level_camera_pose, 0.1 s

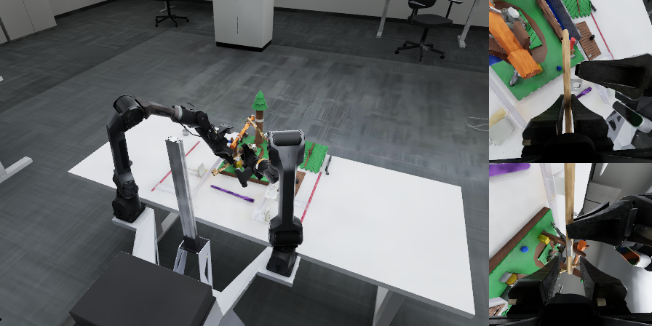R -7 781 1022, -42 28 86, -39 -91 11, 36. L -64 793 1016, 50 86 1, 55 -31 -77, 11. Camera 926, 0 62 78, 100 1 0
R498695505458528586461409511036 L484698504550586501555469423011

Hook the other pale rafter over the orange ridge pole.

R497696509459528587462408512035 L484698504551586501555469423000
